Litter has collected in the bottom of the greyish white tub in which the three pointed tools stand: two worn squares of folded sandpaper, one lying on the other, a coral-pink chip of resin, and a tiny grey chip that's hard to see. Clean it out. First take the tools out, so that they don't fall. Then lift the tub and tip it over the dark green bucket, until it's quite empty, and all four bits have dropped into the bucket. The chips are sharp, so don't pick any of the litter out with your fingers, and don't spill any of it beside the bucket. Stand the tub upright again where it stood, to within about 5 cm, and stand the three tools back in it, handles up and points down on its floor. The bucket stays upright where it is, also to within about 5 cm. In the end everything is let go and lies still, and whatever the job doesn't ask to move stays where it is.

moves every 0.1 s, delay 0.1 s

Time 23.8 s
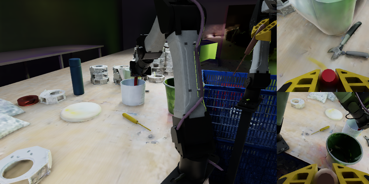C520 R589507391409542501492479597017 L496556465474560576596513523017

L502466494496500499490
L502456495
L503450494
L504445494
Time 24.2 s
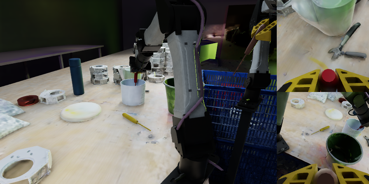C520 R589507391409542501492479597017 L496549465474564572597513522017

L504441494500500500490
L504440495
L505443494
L505448497502500500490
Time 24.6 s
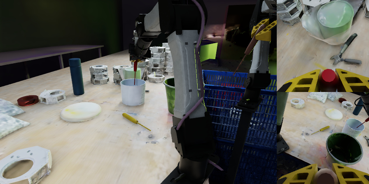C520 R589507391409542501492479597017 L496535467474563573596513523017

L505453500504500501490
L504471499
L504486498
L503498497
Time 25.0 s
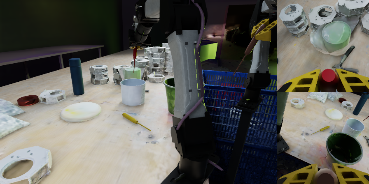C520 R589507391409542501492479597017 L495521468473559576596514523017

L503500497
L503498498
L503497499
L502497499
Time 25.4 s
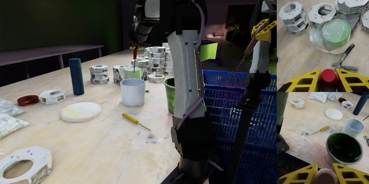C520 R589507391409542501492479597017 L495521468474560575596513523017

L502496499
L502496500
L502496500
L501496499
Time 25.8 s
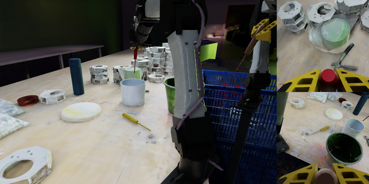C520 R589507391409542501492479597017 L496522468474561575596513523017

L500496499
L499496499
L499496499
L499496499
L499496499
L499496499
L499496499
L500496499
L500496499
L500497499
L500497499
L500497499
L500498500
